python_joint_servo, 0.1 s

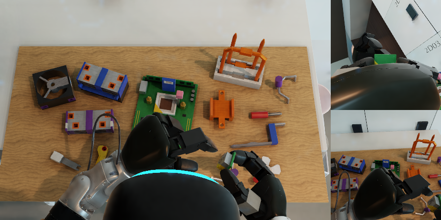R joints 36 -11 -2 -39 51 36 -2, 197 -85 160, 50 71 50, 84 -25 -48, 35, tips -31 62 136, -30 104 127, -56 40 57. L joints 0 23 -27 -17 48 -30 15, 200 -39 181, 9 -86 -50, 34 -45 83, 49, tips 6 55 133, 7 112 136, 43 42 57. Camera 0 0 859, 38 4 -92, 9 -100 -1
right.servo_j([0.630, -0.199, -0.037, -0.682, 0.887, 0.625, -0.040])
right.gripper.move(0.035)
right.move_thumb(-0.031, 0.062, 0.136)
right.move_index(-0.030, 0.104, 0.127)
right.move_middle(-0.056, 0.040, 0.057)
left.servo_j([0.006, 0.399, -0.465, -0.301, 0.832, -0.517, 0.255])
left.gripper.move(0.049)
left.move_thumb(0.006, 0.055, 0.133)
left.move_index(0.007, 0.112, 0.136)
left.move_middle(0.043, 0.042, 0.057)

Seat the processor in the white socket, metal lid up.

right.gripper.move(0.000)
right.move_index(-0.030, 0.104, 0.128)
left.servo_j([0.003, 0.365, -0.496, -0.283, 0.856, -0.519, 0.271])
left.gripper.move(0.054)
left.move_thumb(0.005, 0.055, 0.133)
left.move_index(0.007, 0.111, 0.136)
